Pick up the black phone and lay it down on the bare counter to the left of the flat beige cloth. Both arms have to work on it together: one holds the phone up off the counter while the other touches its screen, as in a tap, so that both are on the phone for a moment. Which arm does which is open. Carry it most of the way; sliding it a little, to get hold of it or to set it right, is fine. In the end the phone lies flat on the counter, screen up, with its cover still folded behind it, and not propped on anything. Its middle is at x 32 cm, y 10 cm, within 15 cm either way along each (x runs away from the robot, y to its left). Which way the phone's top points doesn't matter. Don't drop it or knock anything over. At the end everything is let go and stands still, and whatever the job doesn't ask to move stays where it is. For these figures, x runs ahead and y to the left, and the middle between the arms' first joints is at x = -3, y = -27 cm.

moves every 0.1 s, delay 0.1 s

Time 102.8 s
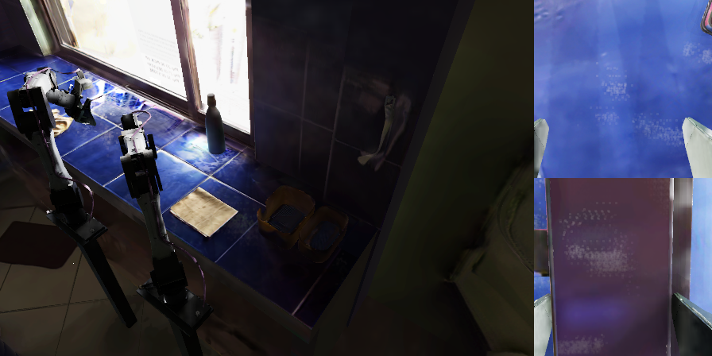C543 R370745542477575562593499536074 L319708565557567547566496425086

R500522495496501497490 L501487502504500498500
R500520495497501497490 L501491501
R500518496497501498490 L500494500
R501517496497501498490 L500494500
R501517495497501498490 L500495500
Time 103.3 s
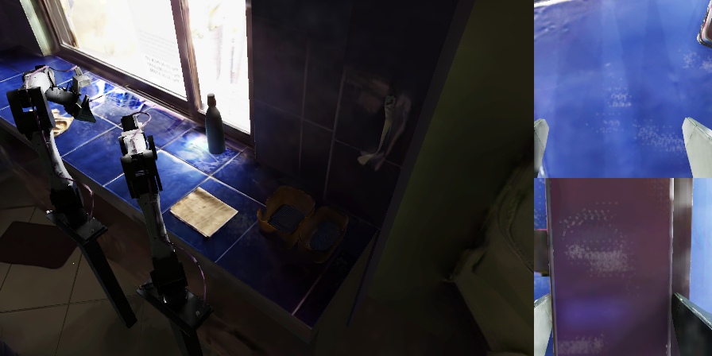C543 R370747541477575562593499536074 L319706566559564549566497425086

R501516496497501498490 L500496500
R501513496 L500497500
R500508498
R501504498
R501504499
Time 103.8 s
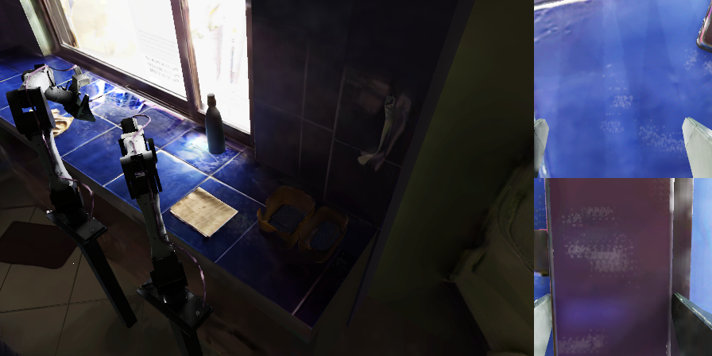C543 R370750541479577561594498535074 L319704566559563550566498425086

R501504498
R501504499
R501504499
R501503499
R501503499
R501503499
R500503499
R500503499
R500503499
R500502499
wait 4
R501500500500499499514
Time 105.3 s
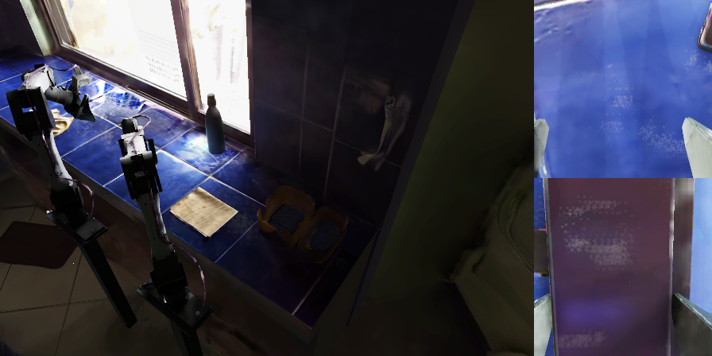C543 R370751540479577560594498535074 L319704566559563550566498425086

R501500500500499500514
R500500500500499500512
R502499501
R502499501
R502499501
R502499501
R502492498
R503484495
R506466485
R509448475
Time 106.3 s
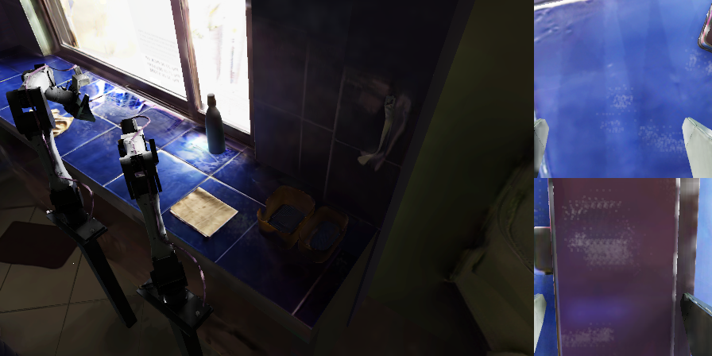C543 R370751539479578559594498535087 L319704566559564550566498425086

R509440475
R505433484506501503500
R503442490507501504500
R502457492505501503500
R500471495504501502500
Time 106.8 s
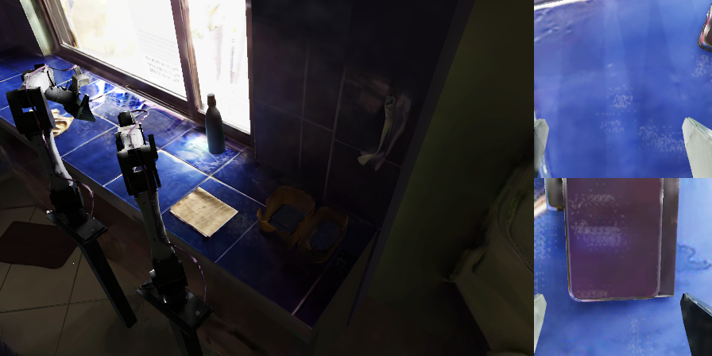C543 R373739531480579557593498535087 L319704566559564550566498425086

R500477497503501502500
R499476498503501502500
R499475499504501502500
R498474500505501502500
R498474500505501502500
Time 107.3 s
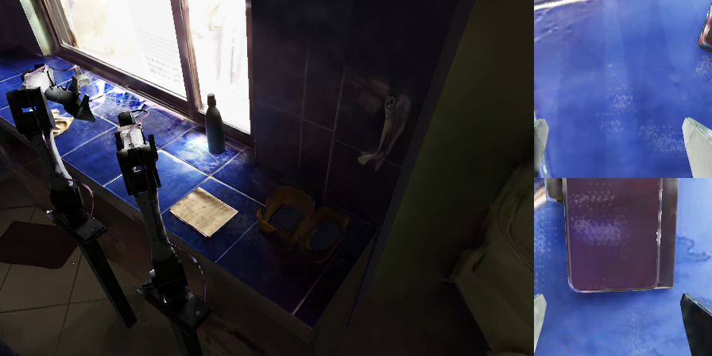C543 R373739530480580557593498535087 L319704566559564550566498425086

R498475501505501502500
R498481501504501502500
R498492500
hold
R499505498
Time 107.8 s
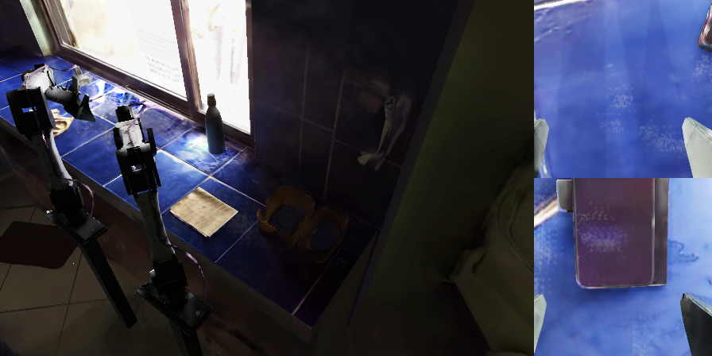C543 R373731530479577561594499534087 L319704566559564550566498425086

R498504499
R498503500
R499503500
R500502500
R500503501
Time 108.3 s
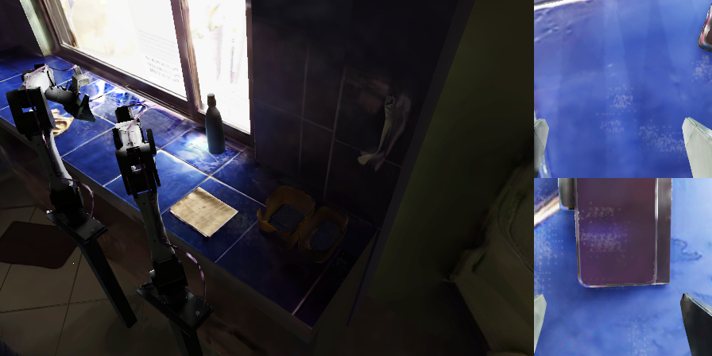C543 R373731530479577561594499534087 L319704566559564550566498425086

R500503500
R501502501
R501502500
R500502500
R500502500
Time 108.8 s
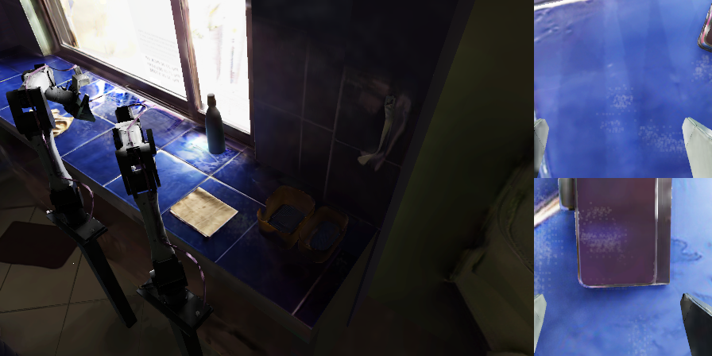C543 R373731530479577561594499534087 L319704566559564550566498425086

R500503500
R500502500
R500502500
R500502500
R500502500
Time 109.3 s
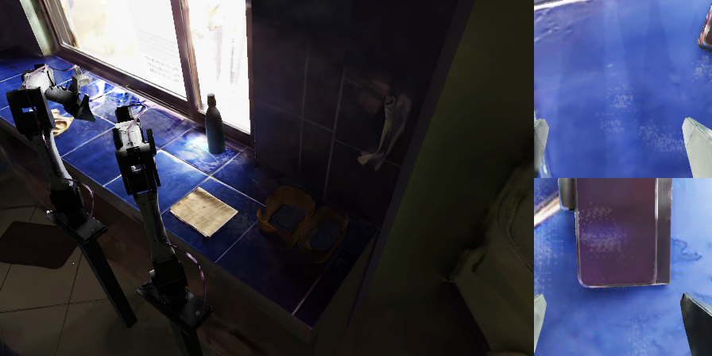C543 R373731530479577561594499534087 L319704566559564550566498425086

R500502500
R500502500
hold
hold
hold
R500502500
done
